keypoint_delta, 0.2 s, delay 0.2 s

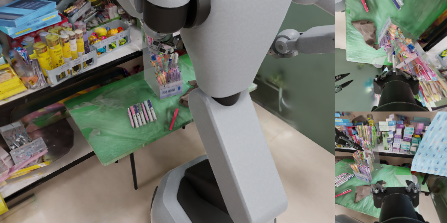R 295 760 1176, -60 55 58, 68 -4 74, 90. L 24 715 1171, 21 70 68, -90 -13 41, 11. Camera 968, 0 70 72, 100 0 0

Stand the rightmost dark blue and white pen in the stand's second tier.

L504524500509503494490500503
